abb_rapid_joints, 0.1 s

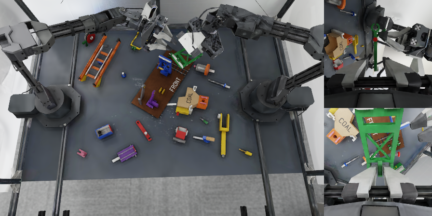R joints -25 -10 13 0 72 -61, 143 -147 249, 8 22 -97, 78 60 20, 10. L joints 33 11 6 -74 53 -8, 138 -46 273, -36 -86 -37, 9 -42 90, 32. Camera -319 -13 968, 30 1 -95, -2 -100 -1
T_ROB_R: MoveAbsJ [-25.3,-10.1,13.2,0.2,72.2,-60.8], vmax, fine, tool0;
T_ROB_R: g_MoveTo 9.8;
T_ROB_L: MoveAbsJ [32.6,10.8,6.3,-74.0,53.4,-8.2], vmax, fine, tool0;
T_ROB_L: g_MoveTo 31.9;

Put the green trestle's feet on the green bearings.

T_ROB_R: g_MoveTo 0.0;
T_ROB_L: MoveAbsJ [31.5,12.1,5.4,-74.3,52.2,-7.9], vmax, fine, tool0;
T_ROB_L: g_MoveTo 31.4;
